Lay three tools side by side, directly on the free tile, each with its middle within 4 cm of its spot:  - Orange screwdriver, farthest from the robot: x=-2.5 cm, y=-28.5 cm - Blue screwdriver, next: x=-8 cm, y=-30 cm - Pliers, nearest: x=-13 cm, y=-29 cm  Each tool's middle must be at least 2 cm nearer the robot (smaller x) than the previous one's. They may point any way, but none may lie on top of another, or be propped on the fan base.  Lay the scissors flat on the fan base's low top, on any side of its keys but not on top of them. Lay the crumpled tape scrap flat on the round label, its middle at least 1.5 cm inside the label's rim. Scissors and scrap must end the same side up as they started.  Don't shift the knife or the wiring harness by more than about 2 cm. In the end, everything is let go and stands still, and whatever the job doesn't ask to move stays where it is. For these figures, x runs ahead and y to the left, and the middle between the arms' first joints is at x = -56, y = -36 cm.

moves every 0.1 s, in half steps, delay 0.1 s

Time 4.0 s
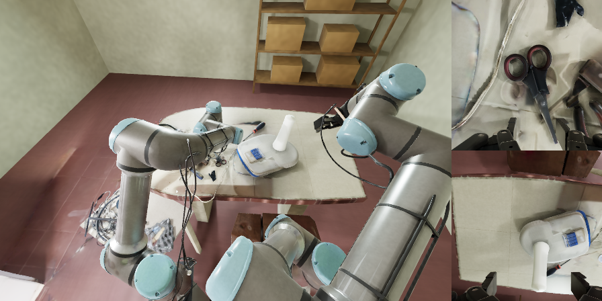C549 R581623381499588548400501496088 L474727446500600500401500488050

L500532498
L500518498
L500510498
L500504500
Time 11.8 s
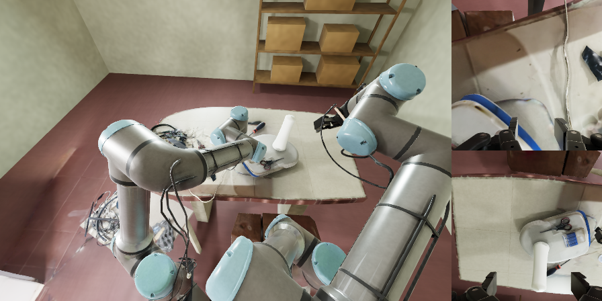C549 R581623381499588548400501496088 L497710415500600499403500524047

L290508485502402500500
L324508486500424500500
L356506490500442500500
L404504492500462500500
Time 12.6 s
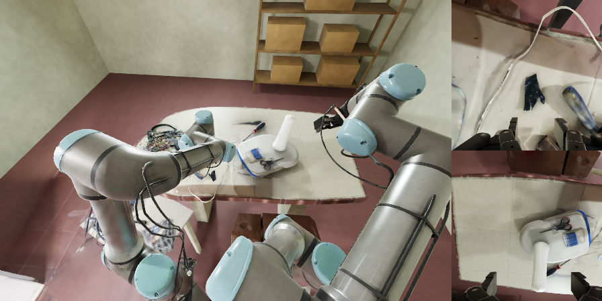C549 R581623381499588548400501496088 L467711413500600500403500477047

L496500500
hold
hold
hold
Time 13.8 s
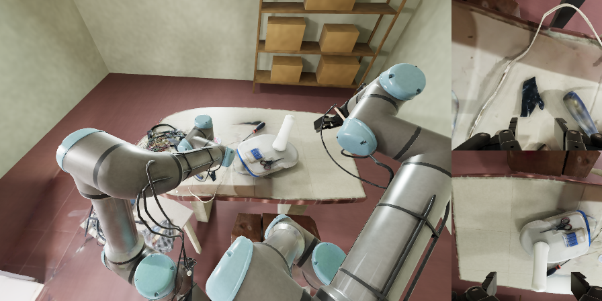C549 R581623381499588548400501496088 L466721410500600500403500475047

L503584488
L500572492
L500550496
L500532498
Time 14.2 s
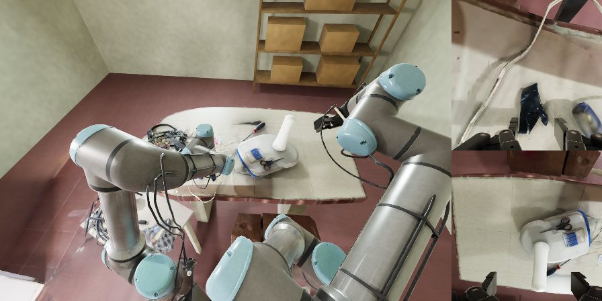C549 R581623381499588548400501496088 L466729409500600500403500474047

L502520498
L502512498
L502508498
L502504498
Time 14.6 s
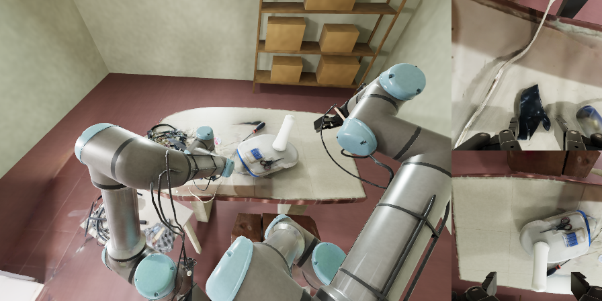C549 R581623381499588548400501496088 L467731409500600500403500474047

hold
hold
hold
hold
L498498500500500500460
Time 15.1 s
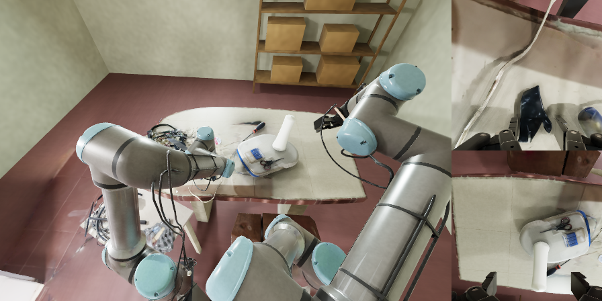C549 R581623381499588548400501496088 L467731409500600500403500474047

L498498500500500500460
L498498500500500500460
hold
L500498502500500500463
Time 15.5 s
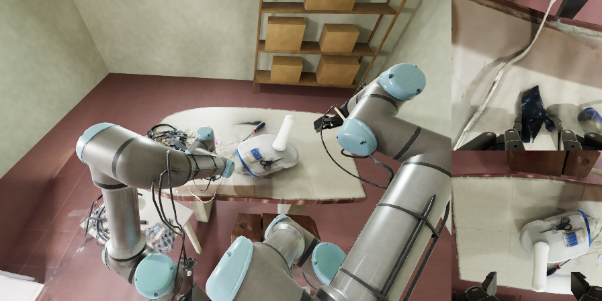C549 R581623381499588548400501496088 L467731409500600500403500475034

L500498502500498500466
L500476502500498500466
L500454502500498500466
L501418524
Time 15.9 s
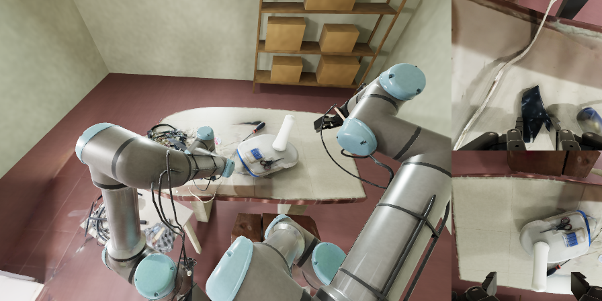C549 R581623381499588548400501496088 L467730409500600500403500474034

L502390546
L504402596
L504422638
L504452672
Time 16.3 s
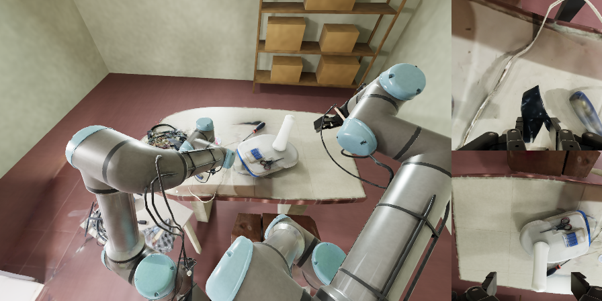C549 R581623381499588548400501496088 L467718416500600500404500474034

L503480694
L503496706
L503506712
L502510714
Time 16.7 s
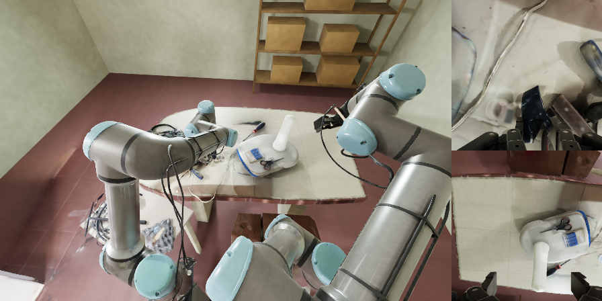C549 R581623381499588548400501496088 L468715440500600500404500474034

L502512714
L503530698
L502548682
L502568632
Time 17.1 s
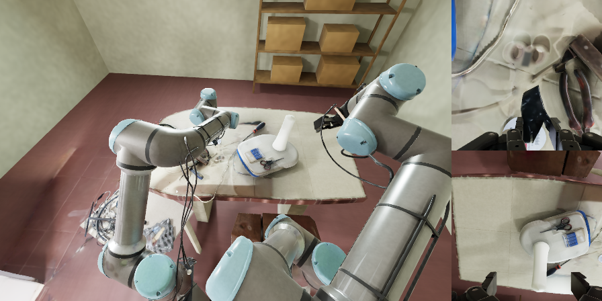C549 R581623381499588548400501496088 L468716465500600500404500474034

L500584588
L500582550
L501576526
L501556512
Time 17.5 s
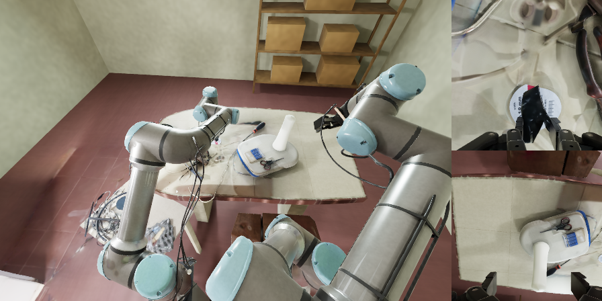C549 R581623381499588548400501496088 L468725476500600500404500474034

L502538506
L502524502
L500516500
L500510500
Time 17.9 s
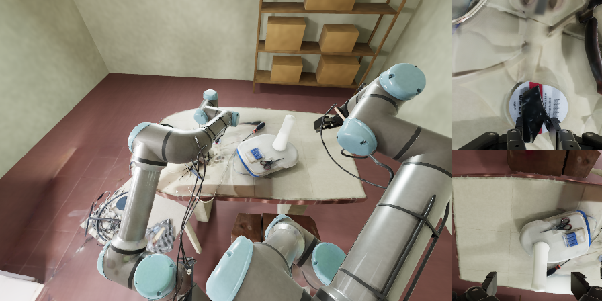C549 R581623381499588548400501496088 L468729476500600500404500474034

L500510500
L500508500
L500506500
hold
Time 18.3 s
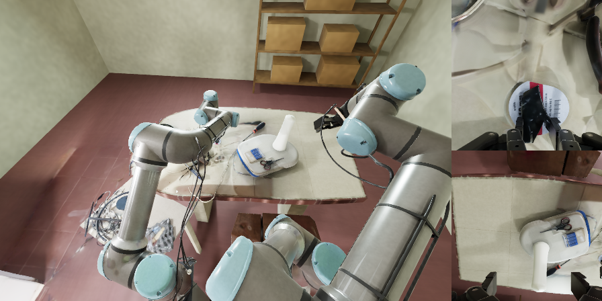C549 R581623381499588548400501496088 L468730476500600500404500474034

hold
hold
hold
hold
L500496500500500500514
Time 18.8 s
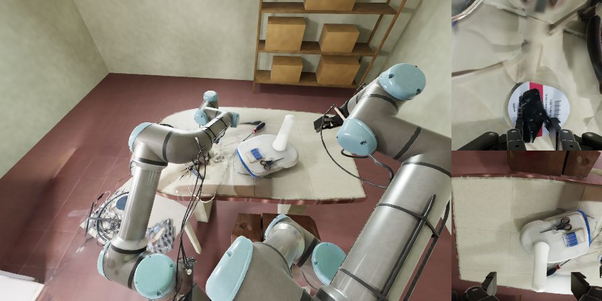C549 R581623381499588548400501496088 L468730476500600499404500474034

L500496500500500500514
L500498500500500500514
L500498500500500500514
L500478500500500500514
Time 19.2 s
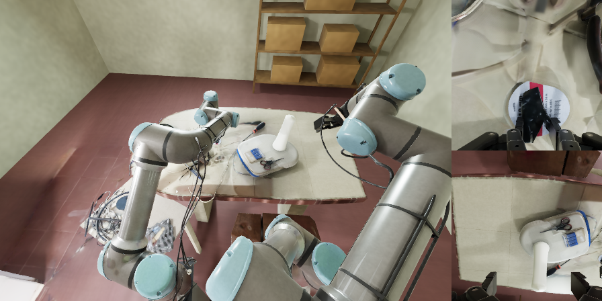C549 R581623381499588548400501496088 L468730476500600499404500474048

L500458500
L499418488
L497384478
L487380437508492502500
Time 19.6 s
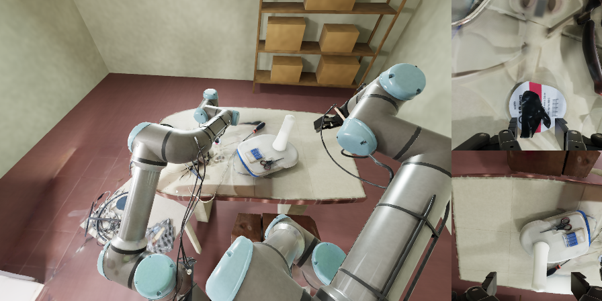C549 R581623381499588548400501496088 L468724476500600499404499474048

L480386399516484507500
L472420357521474513500
L468448330527466515500
L462472314533460519500
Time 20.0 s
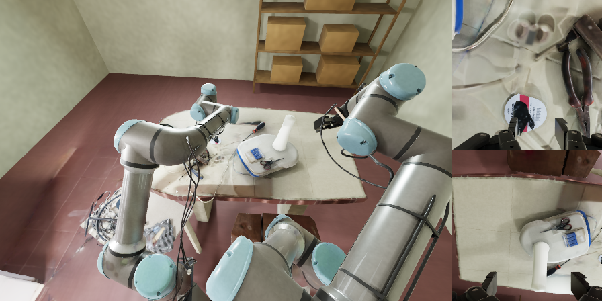C549 R581623381499588548400501496088 L466711463496600505406498466048

L459488304535458520500
L457496300537454522500
L457500298539454522500
L457502296539454522500
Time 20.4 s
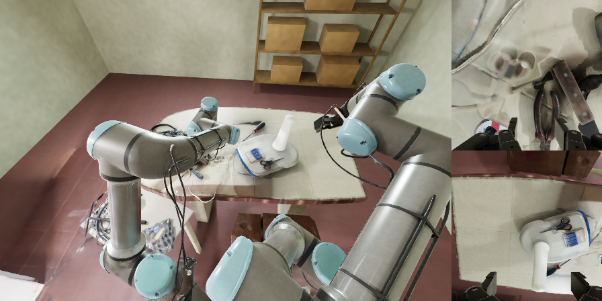C549 R581623381499588548400501496088 L461710440485597518414496450048

L455502298537456520500
L458502308533460517500
L460502320529464515500
L467502352523472513500
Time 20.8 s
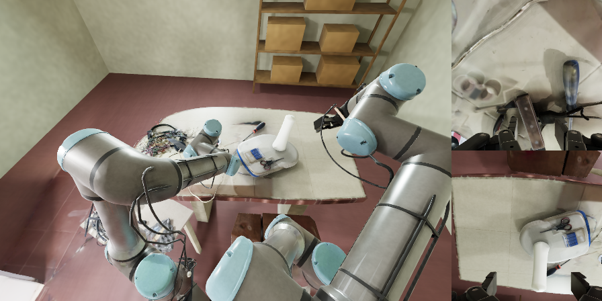C549 R581623381499588548400501496088 L455710414471591529426498433048

L473502381518480509500
L481502421512488507500
L488502451506494504500
L493502474
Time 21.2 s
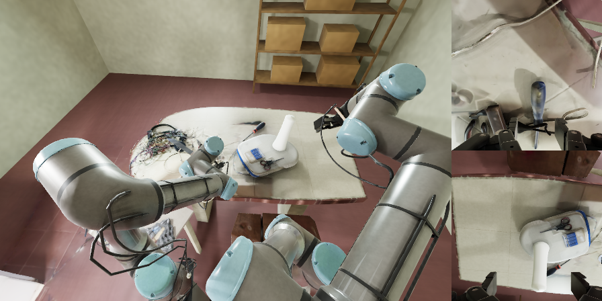C549 R581623381499588548400501496088 L453710403467589532430500428048

L497502486
L498502494
L500502496
hold
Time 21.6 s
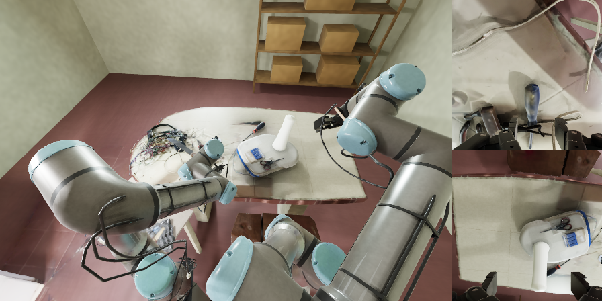C549 R581623381499588548400501496088 L453710401466588532431499428048

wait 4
L500518502500498498500
L498538504
L496568510
L489592514500496500500
L483598517
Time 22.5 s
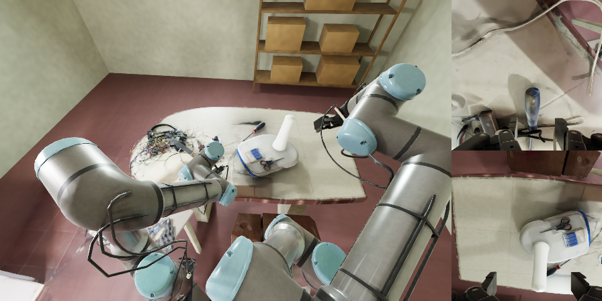C549 R581623381499588548400501496088 L452717402466588532431500427048

L479596521
L477580519
L477566519
L483544513
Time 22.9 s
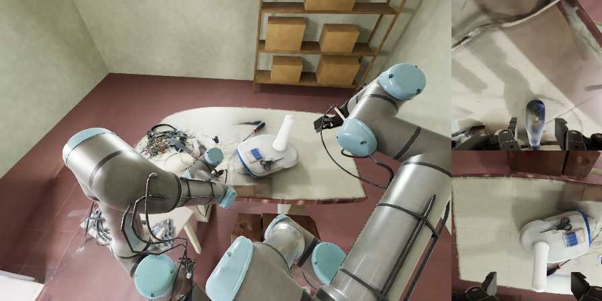C549 R581623381499588548400501496088 L450726404466588532432500427048

L488528509
L494516506
L496508502
L498506502
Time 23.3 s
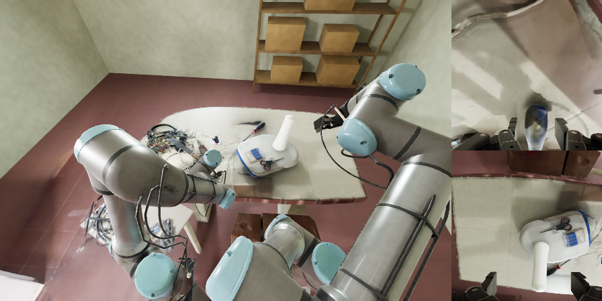C549 R581623381499588548400501496088 L449729405466588532432500427048

hold
hold
hold
hold
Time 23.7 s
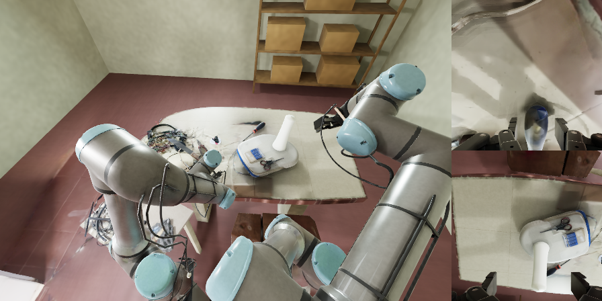C549 R581623381499588548400501496088 L449730405465588532432499427048

hold
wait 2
L500498500500500500460
L500498500500500500460
L500498500500500500460
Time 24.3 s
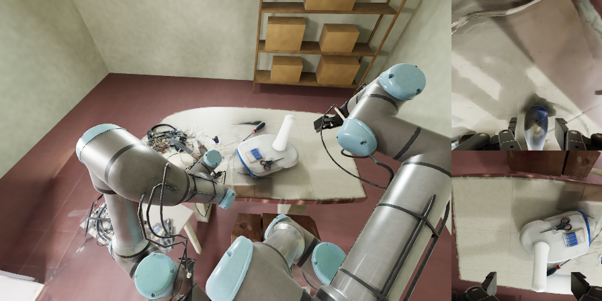C549 R581623381499588548400501496088 L449730405465588532432499427043

hold
L500498500500500500462
L500498500500500500473
L513496489500500500473
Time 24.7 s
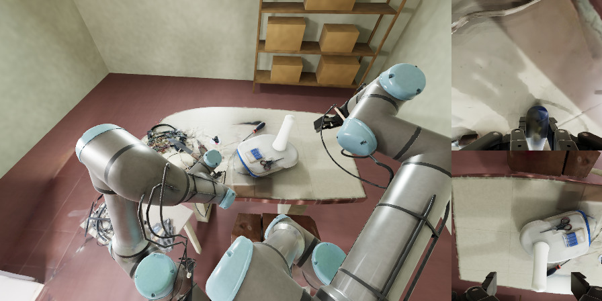C549 R581623381499588548400501496088 L449730405465588531432499427027

L525494477500500500473
L544488464500496498490
L558486455498492496490
L572482453496486494490
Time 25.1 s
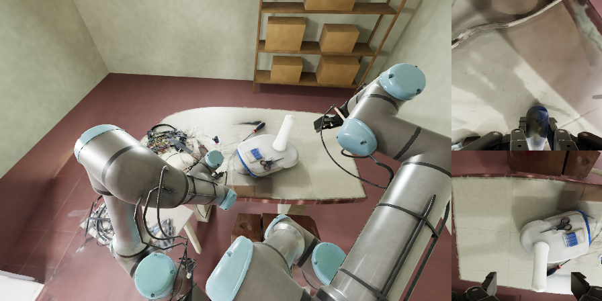C549 R581623381499588548400501496088 L452728403465588531433500426027

L584478454492480492490
L598476462492472490490
L607474471492466490490
L617476483492460490490
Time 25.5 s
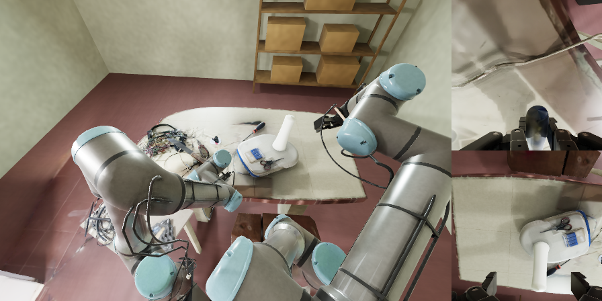C549 R581623381499588548400501496088 L463726398466590526440500420027

L624476496494456492490
L638476512498444498490
L649474525500434504490
L663476521503420512490
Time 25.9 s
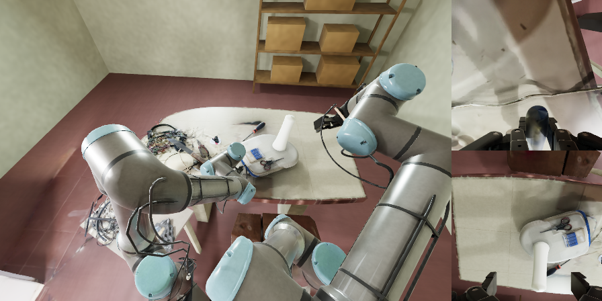C549 R581623381499588548400501496088 L478722398464592517457500410027

L674480512503408518490
L642512504503426516490
L606542499503448514490
L566558497502470508490
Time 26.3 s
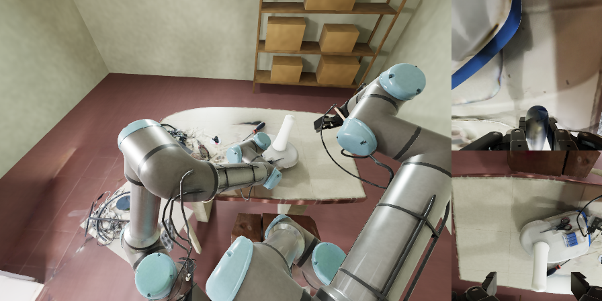C549 R581623381499588548400501496088 L498722400455589504491500400027

L536566496502484506490
L518552497500492502490
L510536498
L506522498
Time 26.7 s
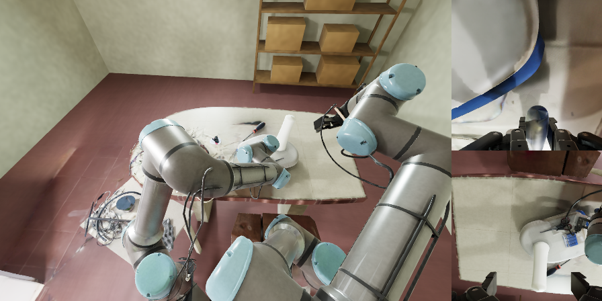C549 R581623381499588548400501496088 L501728400453588502496500400027

L504512498
L502508498
L502506498
L502506500
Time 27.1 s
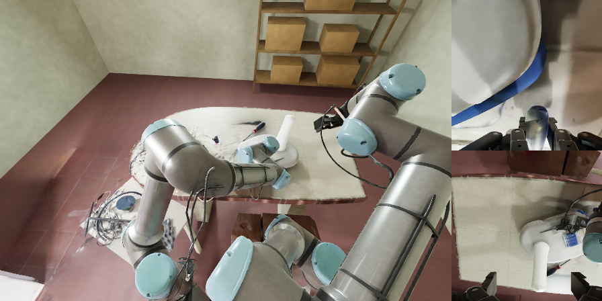C549 R581623381499588548400501496088 L501729400453588502496500400027

L500504500
hold
hold
hold
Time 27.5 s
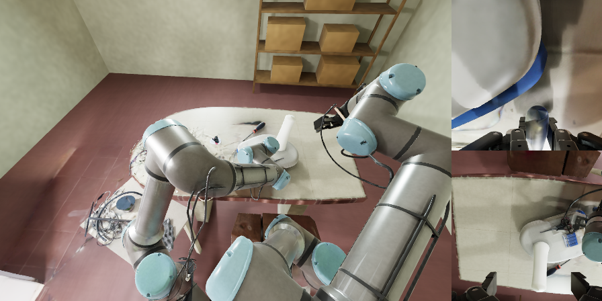C549 R581623381499588548400501496088 L501729400453588502496500400027

hold
hold
L500498500500500500514
L500498500500500500514
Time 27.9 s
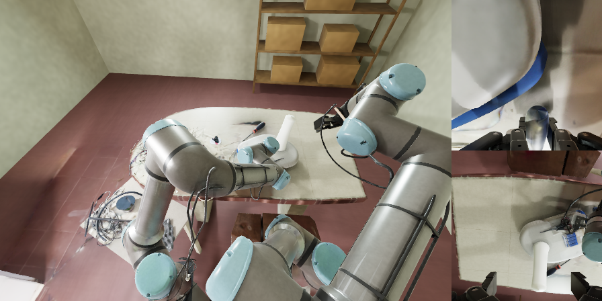C549 R581623381499588548400501496088 L501729400453588502496500400027

L500498500500500500514
L500498500500500500514
L500476500500500500514
L500456500
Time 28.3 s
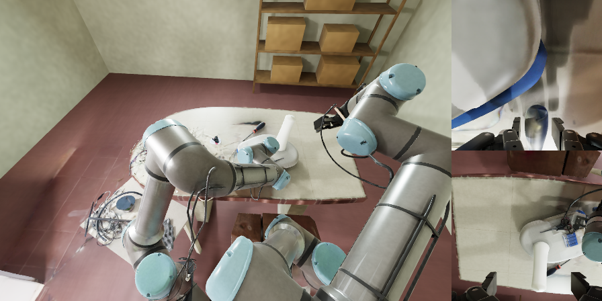C549 R581623381499588548400501496088 L501729399453588501496500400041

L502412506
L503378512
L512352537
L519336561502498496500
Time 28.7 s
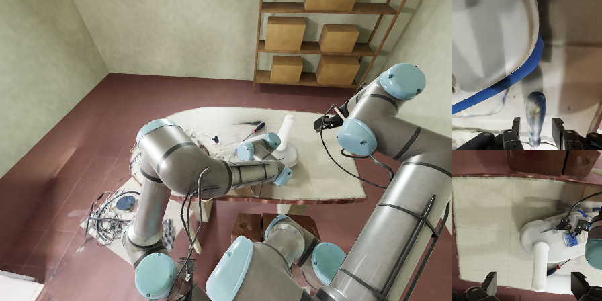C549 R581623381499588548400501496088 L502718400453588501496500400041

L534350600507486482500
L544370632513474469500
L555406659518462457500
L562440679520456449500
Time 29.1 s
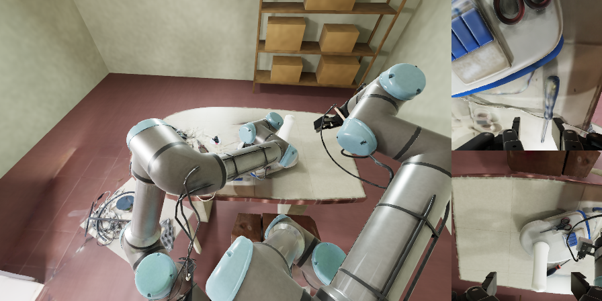C549 R581623381499588548400501496088 L507700415463593502505504400041

L568468691523450443506
L569484699525448439506
L571498703525448437507
L571508705525446437507
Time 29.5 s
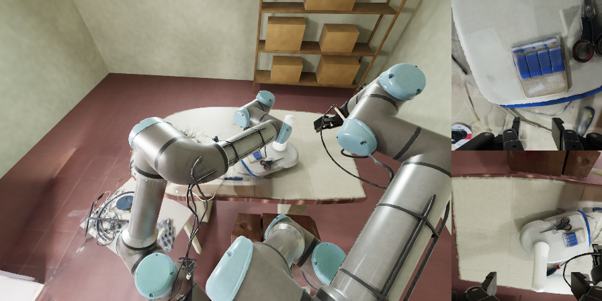C549 R581623381499588548400501496088 L515697436483598505525509404044

L569522705525446435506
L569532703525446435500
L567546701525446437505
L565558697525448439500
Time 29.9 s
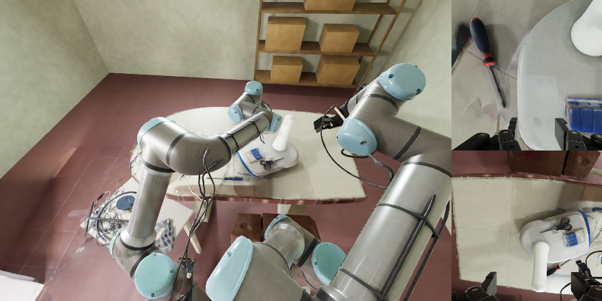C549 R581623381499588548400501496088 L524700460508599515549509413049

L560568683520454445500
L557576669518458451500
L544570636514468463500
L535562608511476472500
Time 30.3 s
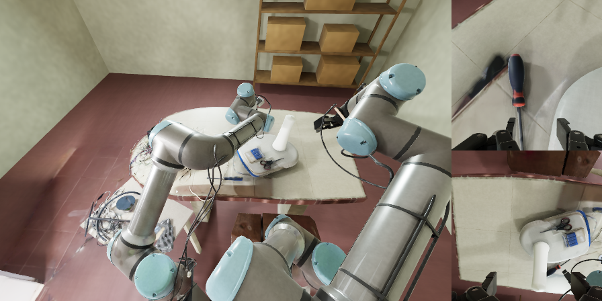C549 R581623381499588548400501496088 L531707482525593526566503425052

L523546571507484482500
L514530543505492488500
L507518522502496494500
L502512510
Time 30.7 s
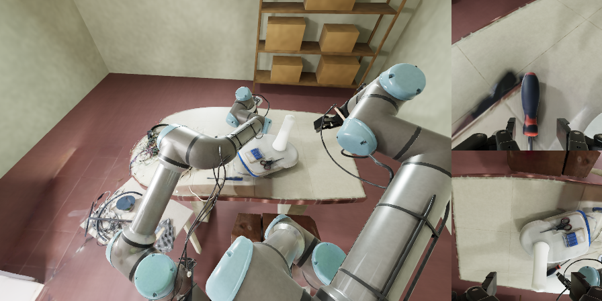C549 R581623381499588548400501496088 L534712490530590531570500429052

L500508506
L500506502
L500504502
hold
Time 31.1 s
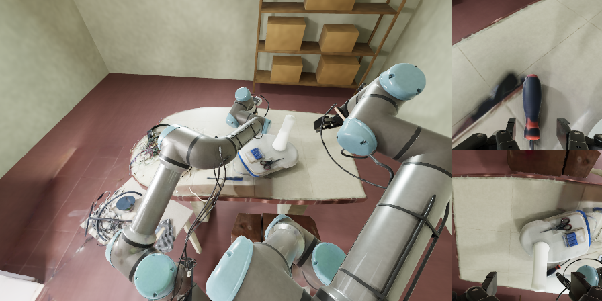C549 R581623381499588548400501496088 L534713491531590531571500429052

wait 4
L510512510
L521524523
L536548538
L548566550
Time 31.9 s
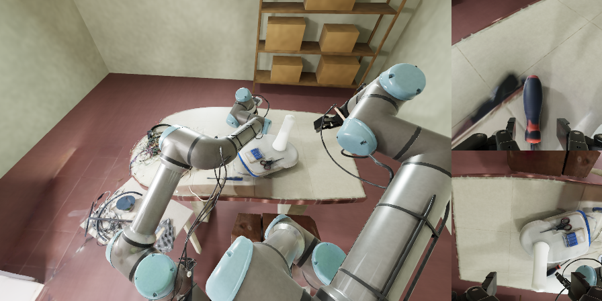C549 R581623381499588548400501496088 L535715493531590531571500429052

L548576548
L544580544
L535572534
L527564525
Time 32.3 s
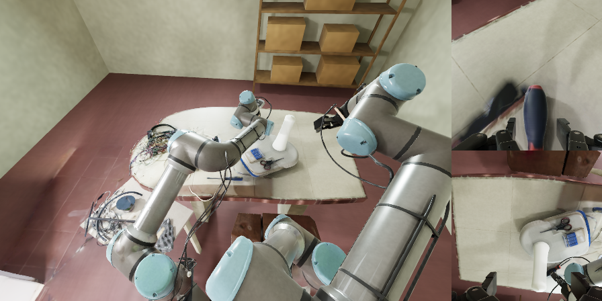C549 R581623381499588548400501496088 L541724499531590531571500429052

L519544515
L512530509
L508516504
L504508500
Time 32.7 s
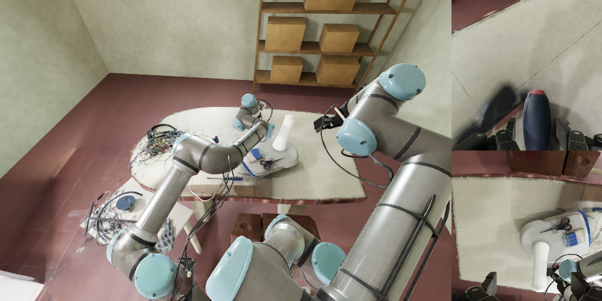C549 R581623381499588548400501496088 L542729500531590531571500429052

L502504500
hold
hold
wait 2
L500500500500502500460
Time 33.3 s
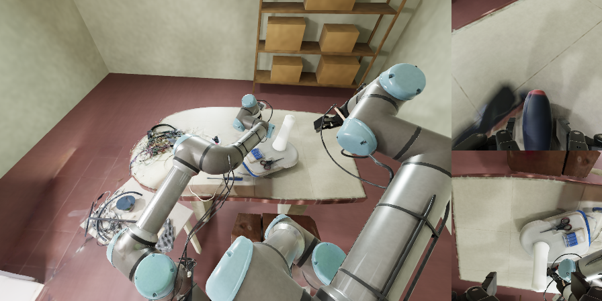C549 R581623381499588548400501496088 L543729501531590531571500429052

L500500500500502500460
L500500500500502500460
hold
L500500500500500500460
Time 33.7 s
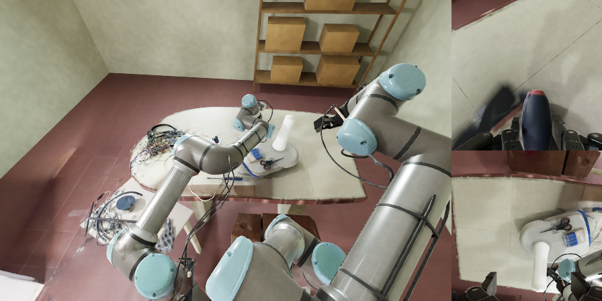C549 R581623381499588548400501496088 L543729500531590531570500429035

L500500500500500500465
L500476500500500500465
L498454500500500500465
L481416481500502500490
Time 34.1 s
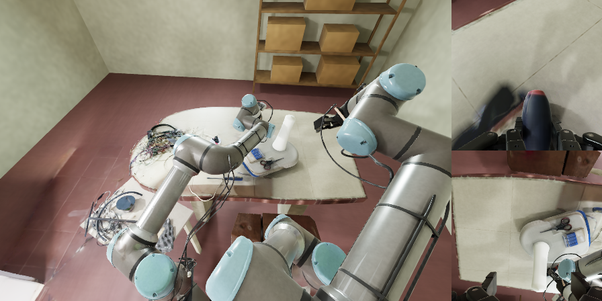C549 R581623381499588548400501496088 L543729500531590530570500429035

L461380466500506498490
L425388431500516498490
L392408401500524500490
L367430376502532500490
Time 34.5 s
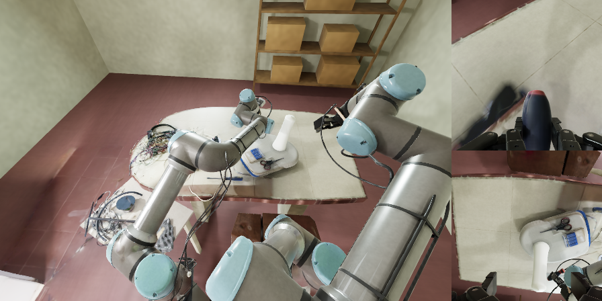C549 R581623381499588548400501496088 L537717495532590529567500426035

L352448359502538500490
L349462347502544500490
L349472337500546498490
L360480328500550498490
